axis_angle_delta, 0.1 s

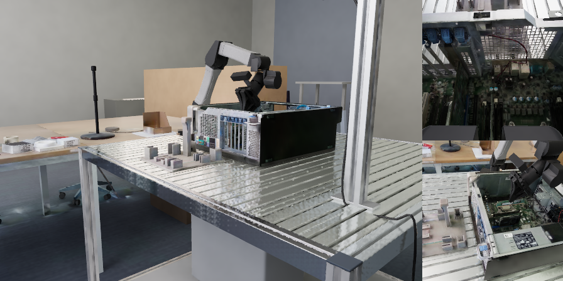R 358 163 125, 41 -59 -70, -85 -52 -7, 0. Camera 1677 -135 283, -98 12 -18, 12 99 0

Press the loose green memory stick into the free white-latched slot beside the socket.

position: -0.4 -0.1 -3.1; rotation: -0.45 0.80 -0.40 2.5
